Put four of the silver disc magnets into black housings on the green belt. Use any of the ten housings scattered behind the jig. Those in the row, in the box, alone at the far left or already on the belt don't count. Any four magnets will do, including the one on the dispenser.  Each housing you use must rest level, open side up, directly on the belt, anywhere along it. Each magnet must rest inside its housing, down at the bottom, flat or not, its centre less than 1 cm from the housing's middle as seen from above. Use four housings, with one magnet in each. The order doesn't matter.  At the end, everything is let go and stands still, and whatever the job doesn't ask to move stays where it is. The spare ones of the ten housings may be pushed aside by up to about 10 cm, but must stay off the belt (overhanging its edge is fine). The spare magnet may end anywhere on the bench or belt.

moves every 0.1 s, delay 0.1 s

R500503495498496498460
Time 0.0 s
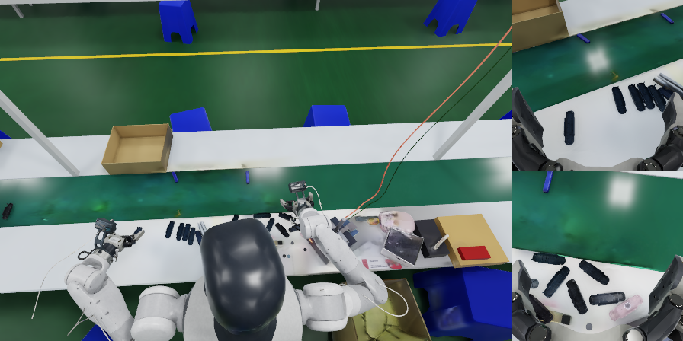C556 R543771392485559579598501517126e602770294 L369760360532528591594501467126e401779250

R499506489496493495460
R500512478492487490460
R498517469489480487460e525467494
R500520465487477484460e527459496
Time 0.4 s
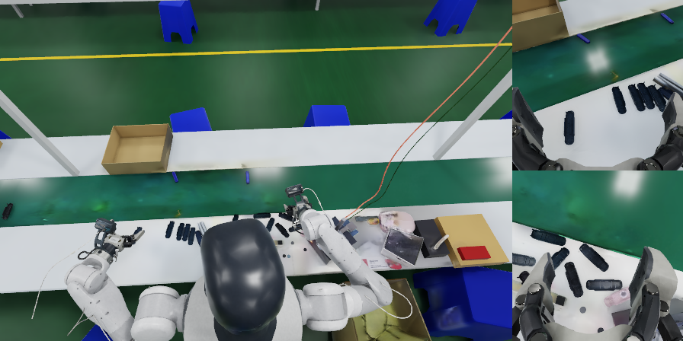C556 R541775385479568570594494534075e605766293 L369760360532528591594501467126e401779250

R502522463486475482468
R500522461486474482483
R500522462486475482494e506481511
R499522462485475483500e505478517
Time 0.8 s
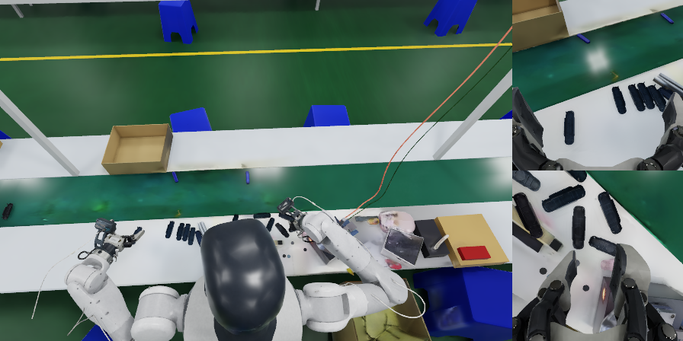C556 R541785369476586545571484568035e612754293 L369760360532528591594501467126e401779250

R500522462485474483500
R500522463486474483500
R502523464486474481500
R503530465486475482500e493460535
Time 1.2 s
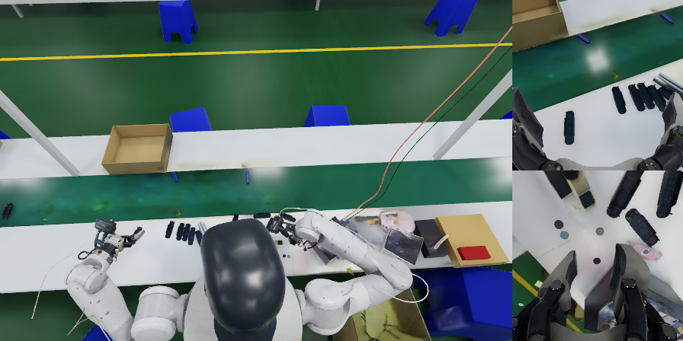C556 R540793353485597518538488592035e614743302 L369760360532528591594501467126e401779250

R504537464486474481500e487468538
R505541472490483487500e490482526
R505540483496494494500e495495510
R504528492
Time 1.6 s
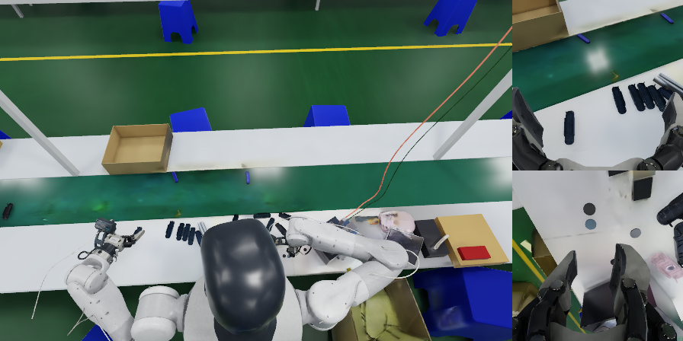C556 R540809342501600503512497599035e611734312 L369760360532528591594501467126e401779250

R501517496
R500508499
R500503499
hold
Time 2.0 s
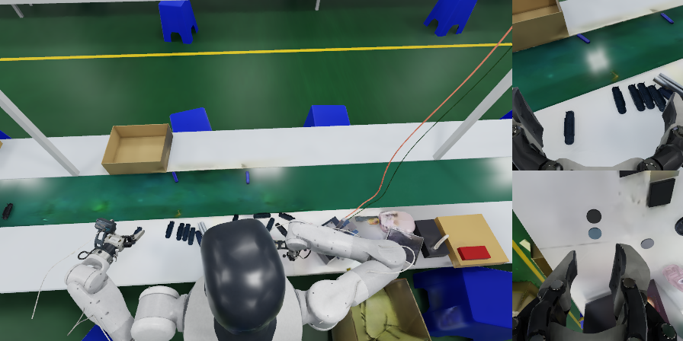C556 R540813341501600502512498599035e610734313 L369760360532528591594501467126e401779250

hold
Re499486505
Re497472510
R503499502e495466512
R503499502e493463512
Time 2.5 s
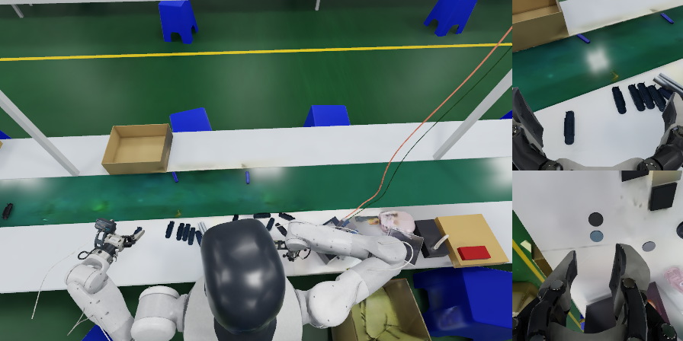C556 R540813341501600502512498599035e609729315 L369760360532528591594501467126e401779250

Re490461512
R501499502e487458512
R503499503e485455511
R505499503e482454511
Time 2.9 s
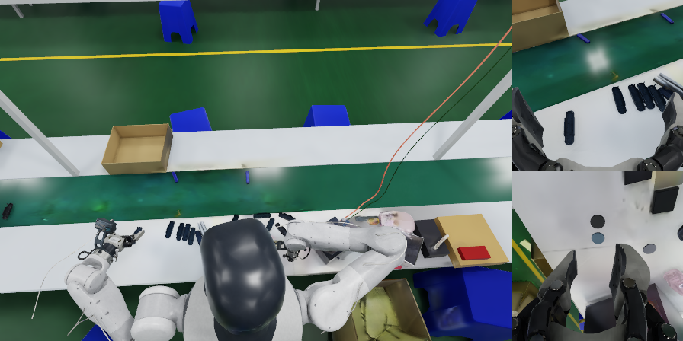C556 R539814341500600501511499599035e606718319 L369760360532528591594501467126e401779250

R506499503e479453510
R507499503e477454509
R507499503e474455508
R507499503e472456507
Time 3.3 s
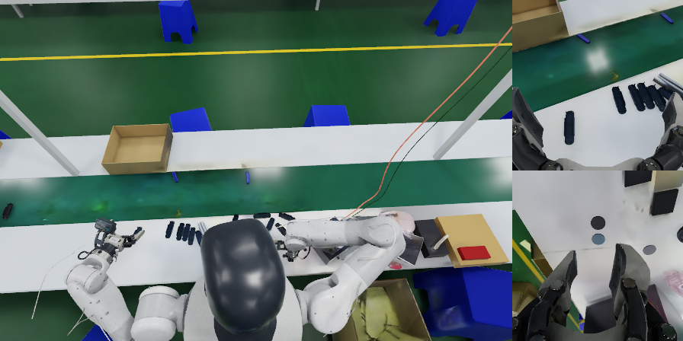C556 R539814341500600501511499599035e600705323 L369760360532528591594501467126e401779250

R506499503e469458506
R505499503e467460506
R505499503e464462505
R505499503e462463504
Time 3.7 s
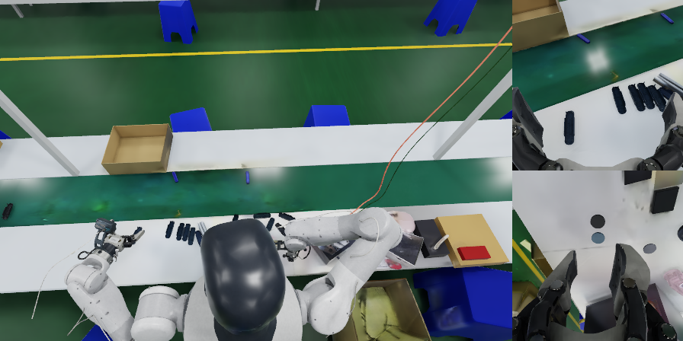C556 R539814341500600501511499599035e591694326 L369760360532528591594501467126e401779250

R504499503e460466503
R503499503
R503499503
hold
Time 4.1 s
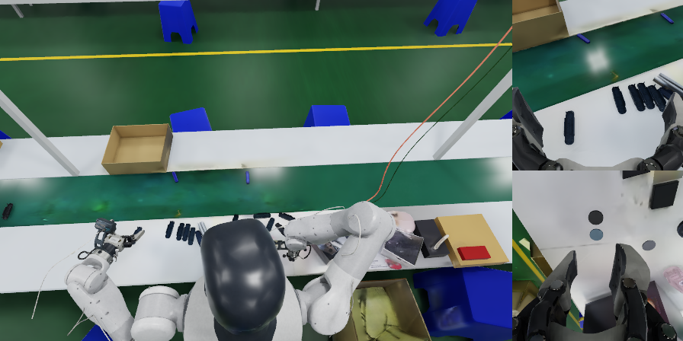C556 R540813341501600502512498599035e583686327 L369760360532528591594501467126e401779250

hold
hold
hold
hold
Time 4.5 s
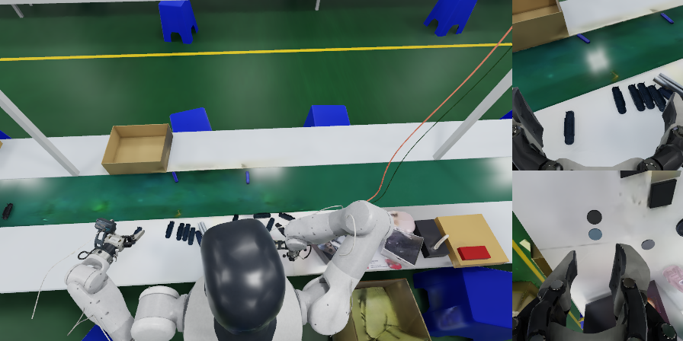C556 R540813341501600502512498599035e580684327 L369760360532528591594501467126e401779250

hold
hold
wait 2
R499503500500500500490
R498505501500500500490
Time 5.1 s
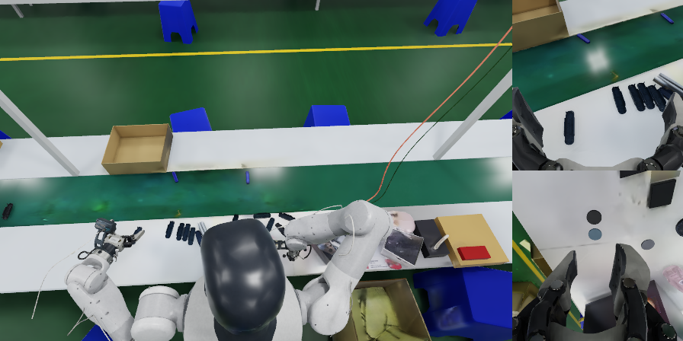C556 R540813341501600502513498599033e580684327 L369760360532528591594501467126e401779250

R498507500500499500493
R498507500
R499508500
R499507500
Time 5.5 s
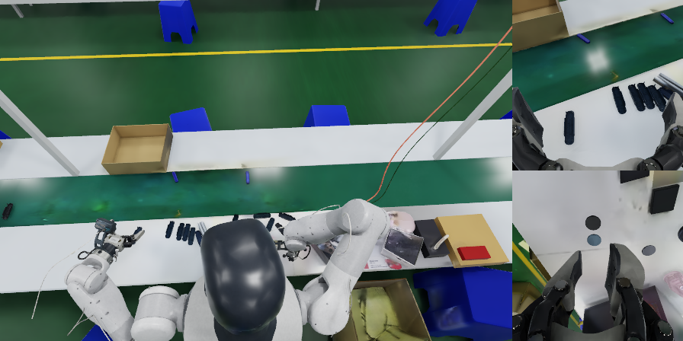C556 R540816342501600502512497599025e579686329 L369760360532528591594501467126e401779250

R499507500
R499507500
R500507499
R500506499
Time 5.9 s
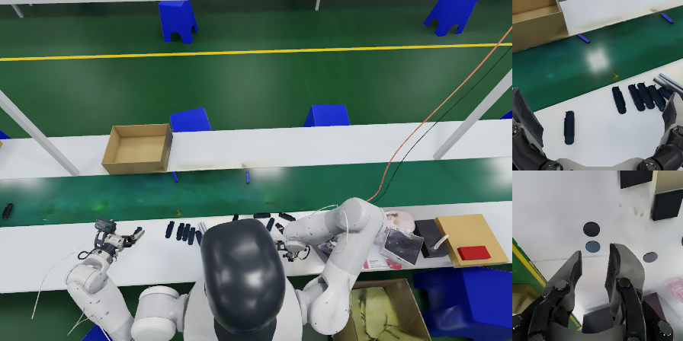C556 R540819342501600503512497599025e578688331 L369760360532528591594501467126e401779250

R500505499
R500504500
R500503500
R500503500
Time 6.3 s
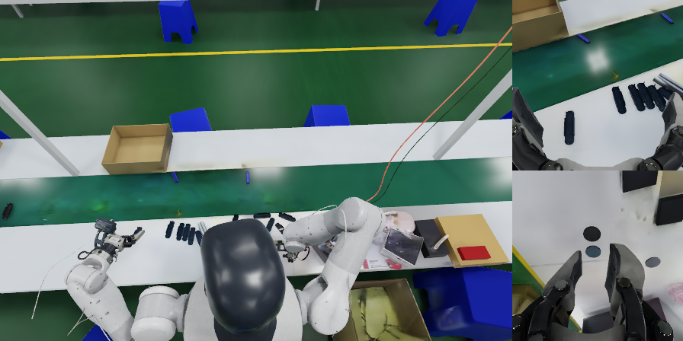C556 R540820342501600502512497599025e578689332 L369760360532528591594501467126e401779250

R500503500
R500500500
hold
R500499500
hold
R500501500
R500502499
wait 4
R500501500500500500484
R500501500500500500484
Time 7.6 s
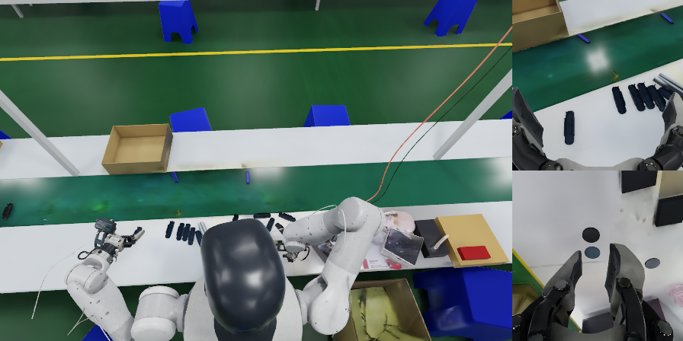C556 R540821342501600502512498599022e577689332 L369760360532528591594501467126e401779250

R500501500500500500490
R500500500
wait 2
R500490500500500500505
R500481501
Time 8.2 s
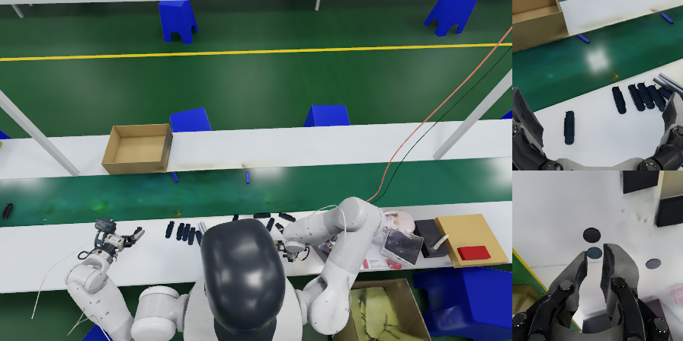C556 R540820342501600502512498599013e577689332 L369760360532528591594501467126e401779250

R489475518500497500500
R478474535501495500500
R469484554502494500500
R466495560501494500500
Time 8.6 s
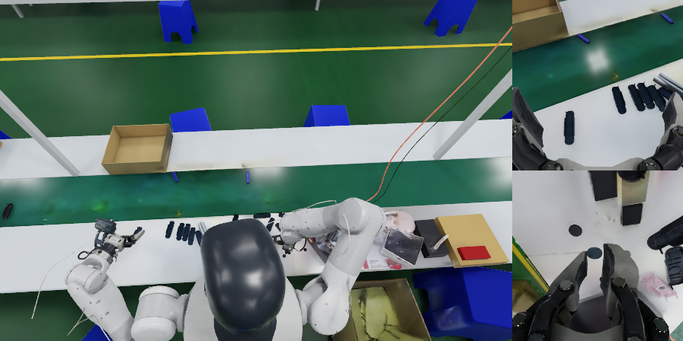C556 R534812351501600502507498600013e574685330 L369760360532528591594501467126e401779250

R464501561501495501500
R464501560501495501500
R466501557501495500500
R468501554501495500500
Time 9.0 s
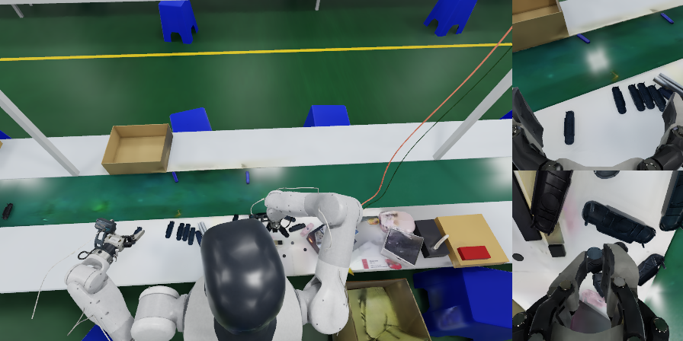C556 R520811375501600502499498600013e562692339 L369760360532528591594501467126e401779250

R474503543500496500500
R479504535500497500500
R487507521
R492509511
